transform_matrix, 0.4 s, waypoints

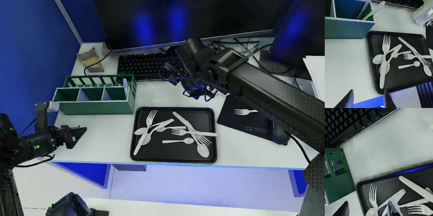R 388 20 183, 44 35 -83, -29 -82 -50, 36. L 212 299 206, 62 -47 -63, -18 -87 47, 30. Camera -2 3 723, 49 11 -87, 7 -99 -9
right matrix: 0.852 -0.290 0.436 0.388 -0.458 -0.817 0.351 0.020 0.254 -0.498 -0.829 0.183; gripper: 0.036
left matrix: 0.762 -0.175 0.623 0.212 0.183 -0.865 -0.467 0.299 0.621 0.469 -0.628 0.206; gripper: 0.030

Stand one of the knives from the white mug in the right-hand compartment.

right matrix: 0.785 0.062 0.617 0.406 -0.115 -0.963 0.243 -0.024 0.609 -0.262 -0.749 0.189
left matrix: 0.761 -0.176 0.624 0.212 0.181 -0.866 -0.465 0.299 0.622 0.468 -0.628 0.206
